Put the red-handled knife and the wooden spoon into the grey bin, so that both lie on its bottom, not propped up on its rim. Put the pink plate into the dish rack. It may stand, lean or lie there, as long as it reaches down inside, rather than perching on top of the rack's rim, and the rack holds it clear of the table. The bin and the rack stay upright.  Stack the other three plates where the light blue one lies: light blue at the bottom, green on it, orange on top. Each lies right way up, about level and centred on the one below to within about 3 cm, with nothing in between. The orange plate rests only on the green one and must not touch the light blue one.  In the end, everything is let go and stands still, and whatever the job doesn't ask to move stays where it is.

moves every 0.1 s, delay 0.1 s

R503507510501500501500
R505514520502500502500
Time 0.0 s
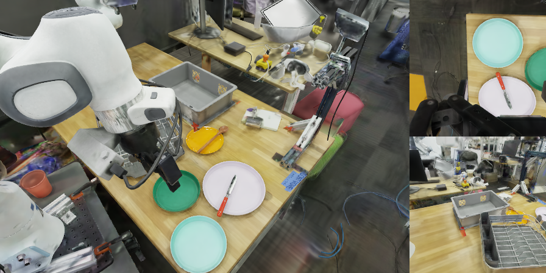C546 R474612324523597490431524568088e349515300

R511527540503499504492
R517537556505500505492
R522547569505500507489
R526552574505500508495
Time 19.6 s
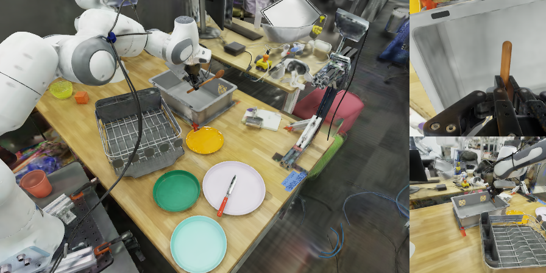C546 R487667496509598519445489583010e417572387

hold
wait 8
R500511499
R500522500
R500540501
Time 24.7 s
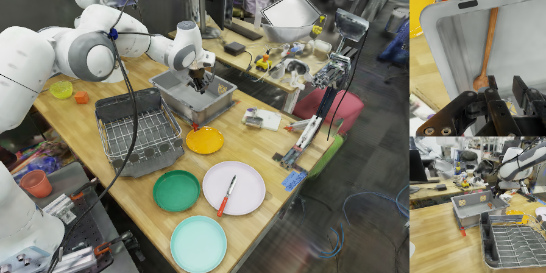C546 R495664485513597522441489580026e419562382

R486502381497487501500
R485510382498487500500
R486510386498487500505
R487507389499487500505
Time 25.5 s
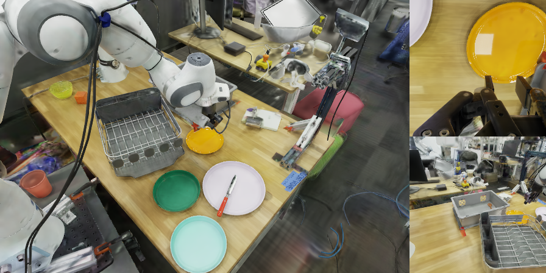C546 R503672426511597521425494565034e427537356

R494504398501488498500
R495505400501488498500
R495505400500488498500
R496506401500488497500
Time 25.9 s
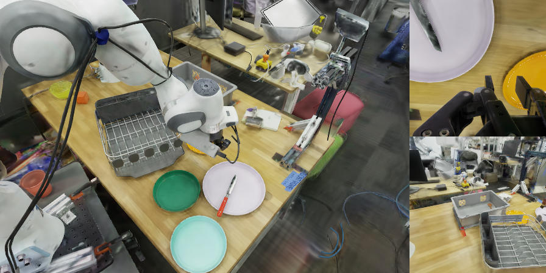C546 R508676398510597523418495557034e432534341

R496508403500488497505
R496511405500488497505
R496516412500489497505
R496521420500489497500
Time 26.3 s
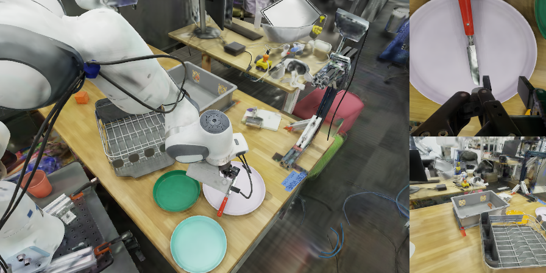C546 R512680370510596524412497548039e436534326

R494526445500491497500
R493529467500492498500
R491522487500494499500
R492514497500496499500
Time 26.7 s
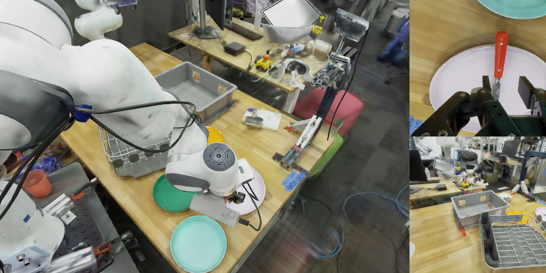C546 R513687355510596526409499542040e439536316

R494506500499497499500
R495501498
R495500495
R495501494
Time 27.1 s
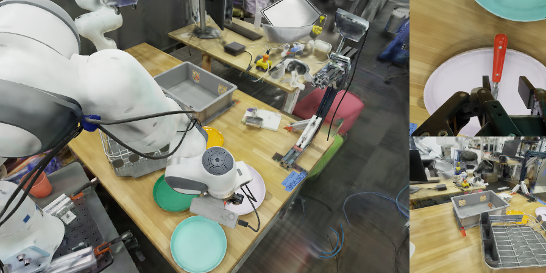C546 R513688357511596526409499541040e440538315

R494501494
R494501495
R494500495
R495499497
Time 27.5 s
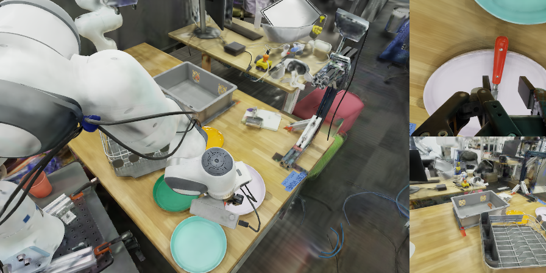C546 R512689356511596526408500540040e440538315

R497498499
R499497500
R499497500
R500497500
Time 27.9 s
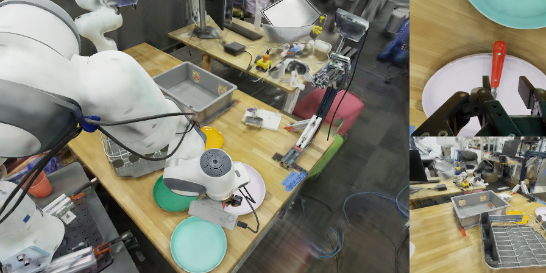C546 R511689355511596525408500539040e440538316

R499497500
hold
hold
hold
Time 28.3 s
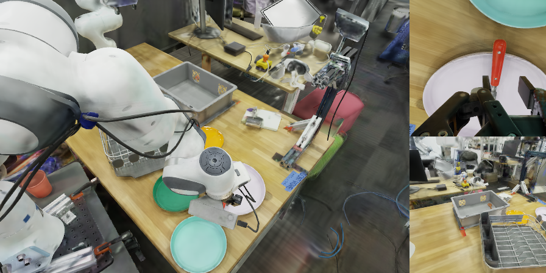C546 R511688355511596525408500540040e440537316

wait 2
R503509502
R505518504501502501500
R506525506
R509531508
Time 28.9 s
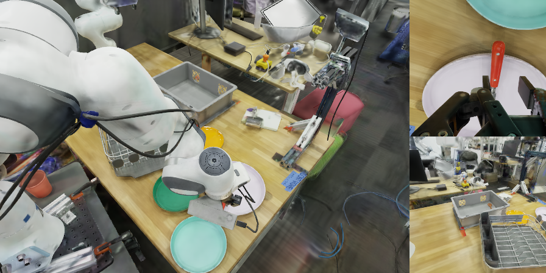C546 R510689355510596524408500540040e440538316

R511531509
R512530509
R512526508
R512522507
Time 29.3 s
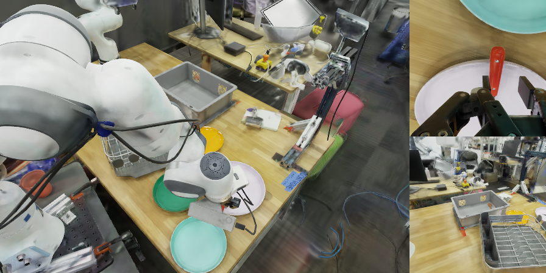C546 R511695357509596525408499540040e443542317

R512518506
R511515505
R510512504
R509510503
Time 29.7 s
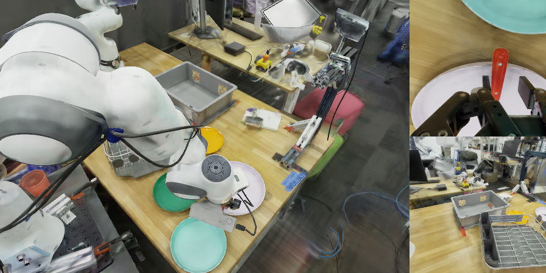C546 R511698357510596525408499540040e445545317

R508509503
R508509503
R507509503
R505507503
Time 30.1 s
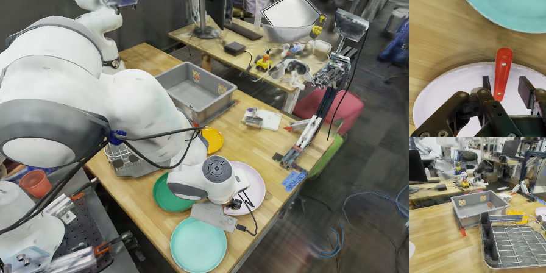C546 R513699358510596525409499541040e446546317

R503504502
hold
hold
R499497500
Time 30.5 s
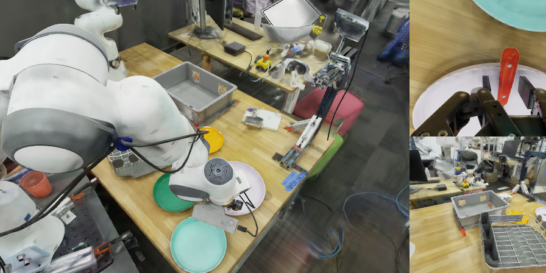C546 R514701358511596526409499542040e447548317

R499497500
R498497499
R498498499
R498498499
R498498499
R498498499
R498498499
R498497499500500500460
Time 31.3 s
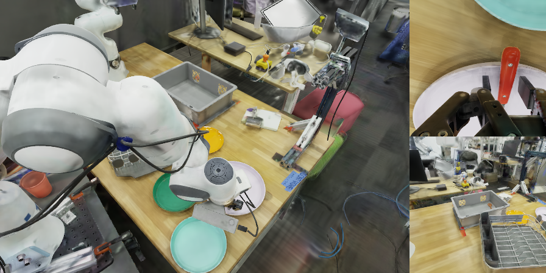C546 R514701358511596526409499541040e447548317

R498497499500500500460
R498497499500500500464
R498497499500500500474
R498498499500500500484
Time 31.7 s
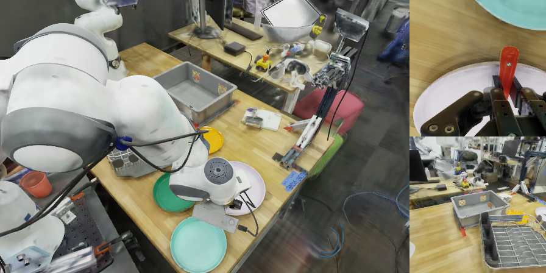C546 R514700358511596525409499541015e447548317

R499498500500500500485
R500499500500500500485
hold
R499489505
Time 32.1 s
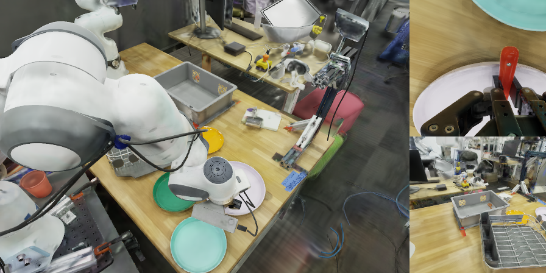C546 R513700358511596525409499541015e446546318

R498478509
R495459524500501500490
R491443536
R486440556500503502490
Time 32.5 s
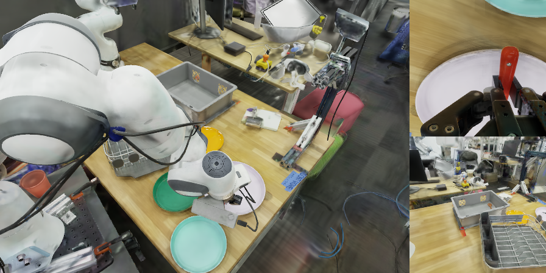C546 R514692363513596526409501542015e443542320

R481442571500505503490
R479456583501508504490
R478469588501509504490
R480480588501510505490
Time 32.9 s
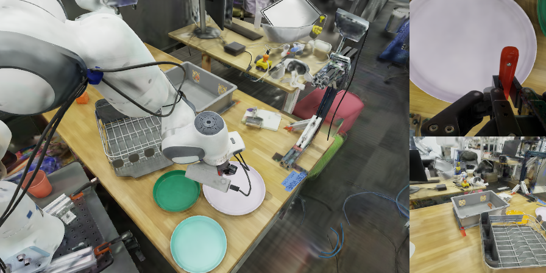C546 R508677386513595527412499547015e434533331

R483486588501511505490
R488488589501511505490
R491487591501511504490
R493487592501511504490
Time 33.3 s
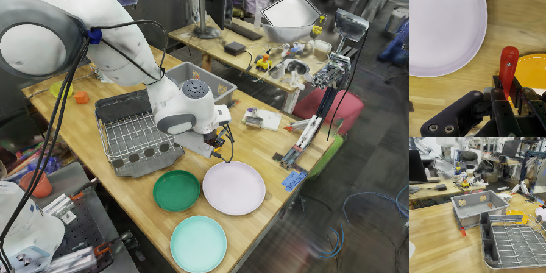C546 R500672412513595527418496556015e427532345

R493489593501510504490
R494491594501510504490
R496495594501510504490
R497498595500510504490
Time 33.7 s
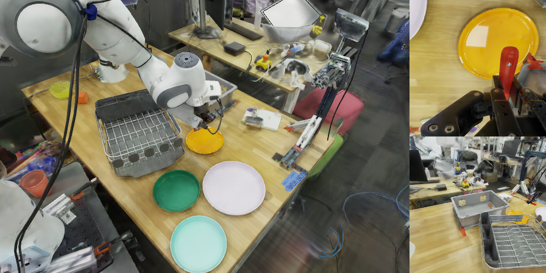C546 R494665439513595528425491565015e421534358

R497499596500509504490
R497499598500509503490
R497499600500509503490
R496501601500509502490
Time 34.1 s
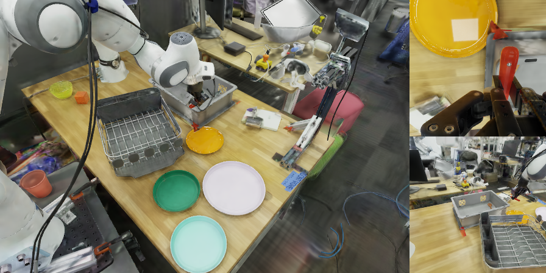C546 R489660465513595529432487572015e417541369

R496503602499509502490
R496510598499509502490
R497515595499509502490
R500525573500507501490
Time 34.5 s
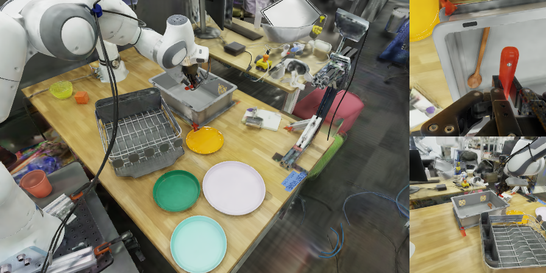C546 R485657491512595529441484579015e415553380

R502533553500505500490
R503531532
R503524519
R501515513
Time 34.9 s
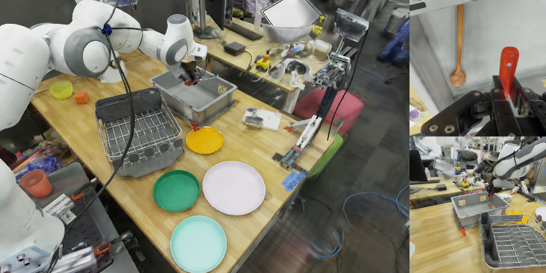C546 R485663502514595529446482582015e415566387

R498508510497498500490
R497503511
R499498512
R501494510
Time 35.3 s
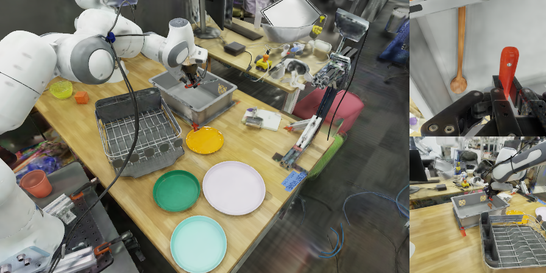C546 R484667503513596526445485582015e415572388

R502493506
R502494502
R502497499
R500499498
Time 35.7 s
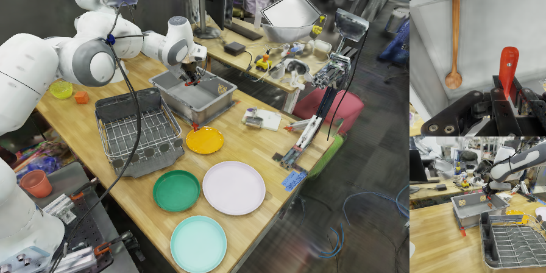C546 R485665505514595527444485581015e415573389

R499501497
R499501498
R499501498
R499501498
R499501498
R499501498
R499500498
hold
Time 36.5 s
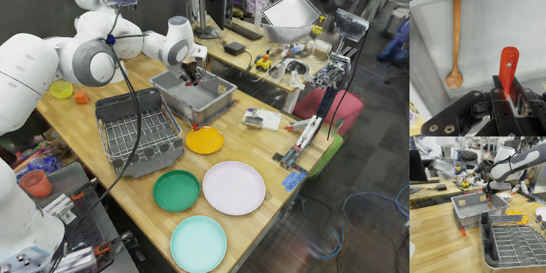C546 R485666504514595527444485582015e415574389

hold
R499498500
R499498500
R499509501
R499520501
R499538501
R501553503
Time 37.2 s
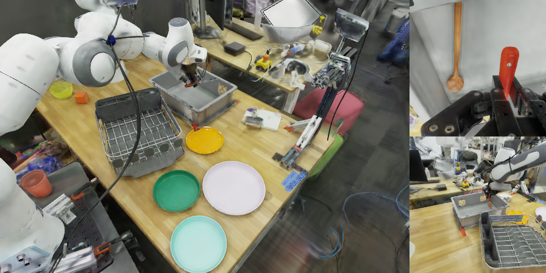C546 R484669503512596526445485582015e415576389

R503562505
R505565507503500498490
R506556508503500497490
R505547508504500497490
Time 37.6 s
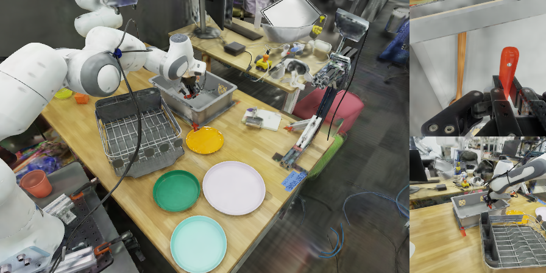C546 R483687501511596524445486582015e416584390

R504536508504500497490
R503528508504500497490
R503519507503500498490
R503513507503500498490
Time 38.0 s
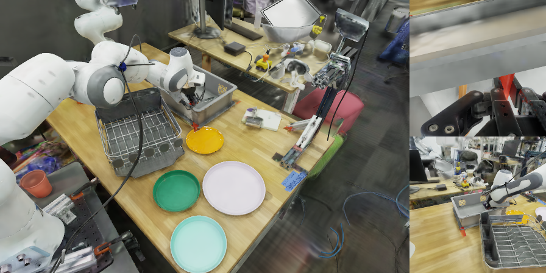C546 R482697500512596525445485582015e416591390

R504508507503500498490
R505505507503500498490
R505504507502500498490
R505504507502500498490
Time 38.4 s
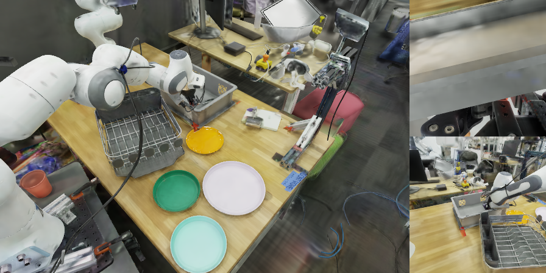C546 R482698501512596526445485582015e416593390

R505505507502500498517
R505505506502500498517
R505505506502500498516
R504503505502500498508
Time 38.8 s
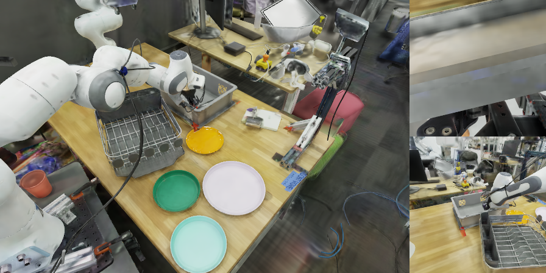C546 R482699501512596527444485582032e416594390

R503501504
R502499502
R500498501
hold
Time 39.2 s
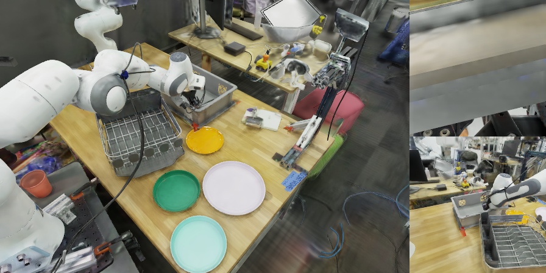C546 R483699503514595528444484581032e416597389

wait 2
R499500498
R499500498
R499500498
R499500498
R499500498
R499488498
R499476498
R499452497
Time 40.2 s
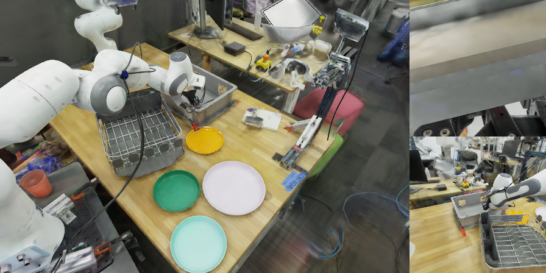C546 R483698503514595529444484581032e416594389

R498432495
R499417484
R499411471497500503500
R502423447497500505500
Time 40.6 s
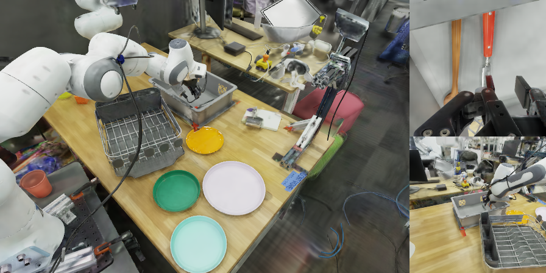C546 R486678504516594531445482582032e417579388

R506436426496500507500
R509461408497499508500
R509480400498499509500
R508496399500499509500
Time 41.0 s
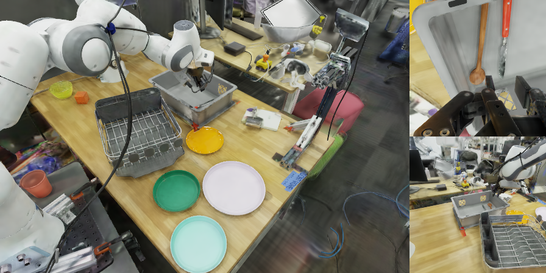C546 R495662485513595528448482583032e419558380

R507505402501499508500
R508509406502499507500
R509509409502499507500
R511507412503499506500
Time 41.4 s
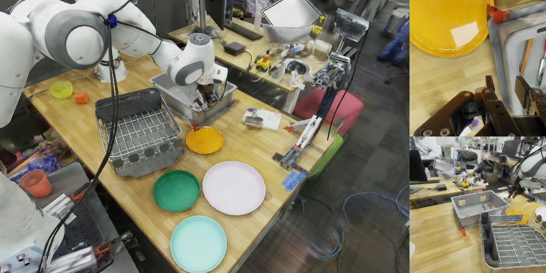C546 R502667456507596527451480584032e425546367

R513505414503499506500
R515504415504499506500
R517504416504500506500
R518505417504500506500
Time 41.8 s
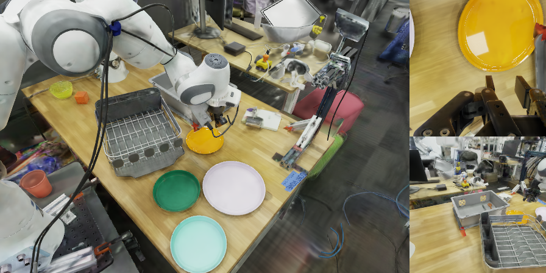C546 R510671429502596528453476585032e432542355

R518505418504500506500
R517505420504499506500
R517505421504499507500
R518505422504499507500
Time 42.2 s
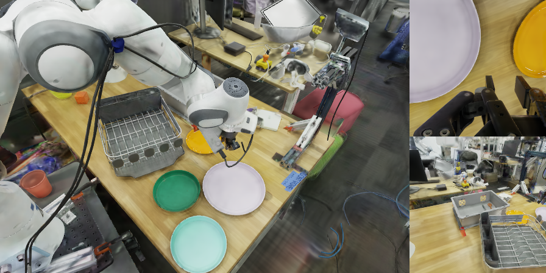C546 R519675402499596528456474586032e437540344

R519505423504500507500
R521507424505500507500
R524509424505500506500
R528513425505500506500
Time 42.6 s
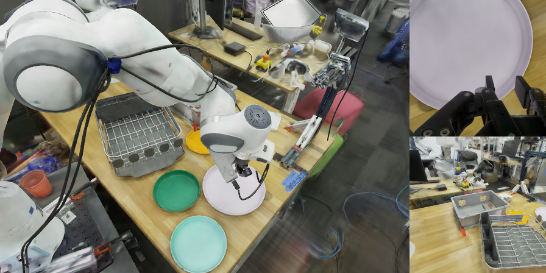C546 R525677376493596529459471587032e441541333

R531517426505500506500
R531523433505500506500
R530527439505499506500
R525530460505499504500
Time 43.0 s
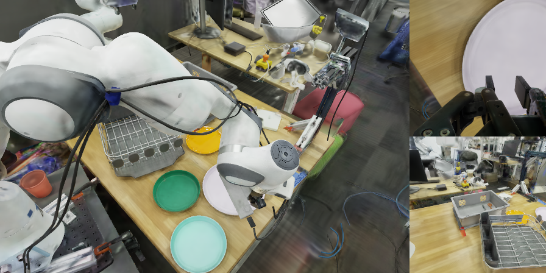C546 R532682352489595530463468587032e446546324

R520530478504498503500
R515522494503497502500
R511512503503497501500
R510504505503497501500
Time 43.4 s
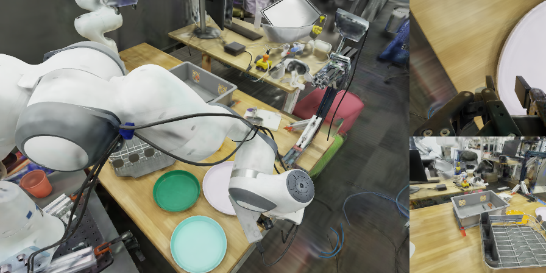C546 R535690346487594532465466587032e450553321

R508499505502497501500
R507497504502497501500
R506498504502497500500
R506500502502498500500
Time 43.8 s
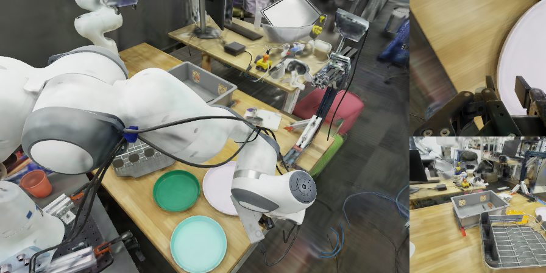C546 R536689347486594532464465586032e451555321

R504502501
R502502500
hold
hold
